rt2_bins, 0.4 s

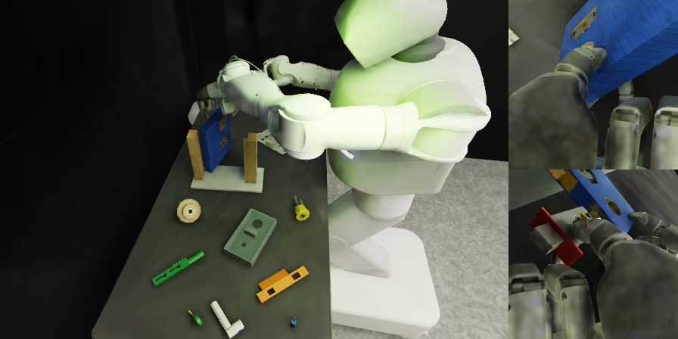R 479 -274 170, 37 65 -66, -87 50 1, 17, tips -48 -79 196, -46 -104 196, -29 -73 101, -9 -76 96, 11 -84 87. L 549 -110 203, 14 13 -98, 93 -37 8, 26, tips -44 79 195, -45 115 195, -23 80 98, -2 81 92, 15 86 84. Camera 364 727 826, 4 -70 -72, -100 -5 0

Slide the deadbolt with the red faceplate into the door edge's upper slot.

0 132 133 130 128 127 134 255 128 128 128 128 128 128 128 128 128 128 128 128 128 128 128 128 128 128 128 128 128 255 128 128 128 128 128 128 128 128 128 128 128 128 128 128 128
